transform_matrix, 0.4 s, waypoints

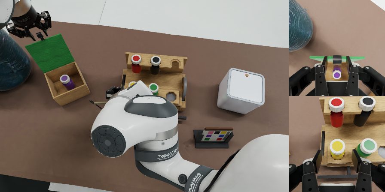R 480 101 184, 70 2 -71, 2 -100 -1, 59. L 625 468 245, 21 16 -97, 59 -81 0, 45. Camera 181 24 777, 42 4 -91, 13 -99 1
right matrix: 0.712 0.016 0.702 0.480 0.002 -1.000 0.020 0.101 0.702 -0.013 -0.712 0.184; gripper: 0.059
left matrix: 0.782 0.588 0.208 0.625 0.567 -0.809 0.156 0.468 0.260 -0.004 -0.966 0.245; gripper: 0.045

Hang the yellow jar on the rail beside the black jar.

right matrix: 0.712 0.017 0.702 0.512 0.002 -1.000 0.021 0.100 0.703 -0.013 -0.712 0.151
left matrix: 0.782 0.588 0.206 0.625 0.567 -0.809 0.156 0.468 0.259 -0.005 -0.966 0.244; gripper: 0.044
